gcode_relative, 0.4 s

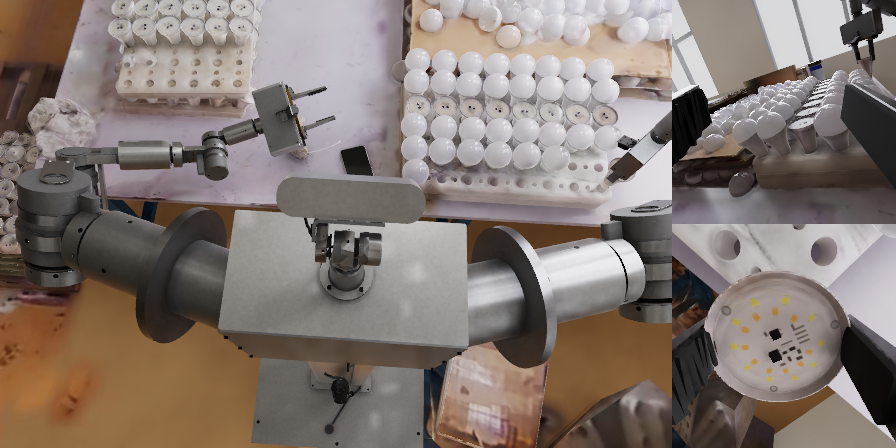R 381 -662 182, 0 0 -100, 70 -71 0, 61. L 488 78 239, 31 -93 16, -88 -35 -31, 69. Camera -249 4 1370, 35 2 -94, 6 -100 0

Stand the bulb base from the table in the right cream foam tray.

T1 G91 G1 X0.0 Y0.4 Z-7.2 A-0.4 B0.1 C0.0 S55.7
T2 G91 G1 X0.0 Y0.0 Z0.0 A0.0 B0.0 C0.0 S69.4
